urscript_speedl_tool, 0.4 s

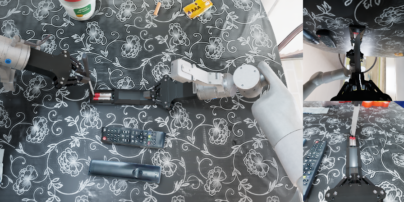R 19 851 278, -91 41 0, -1 -2 100, 0. L -134 750 290, 83 55 -8, -1 16 99, 11. Camera 878, 3 96 29, 100 -3 0

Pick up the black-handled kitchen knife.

speedl(in_tool([0.000, 0.000, 0.000, 0.00, 0.00, 0.00]), a=5) # right
rq_move(255) # right
speedl(in_tool([0.014, 0.002, 0.016, 0.00, 0.00, 0.00]), a=5) # left
rq_move(255) # left
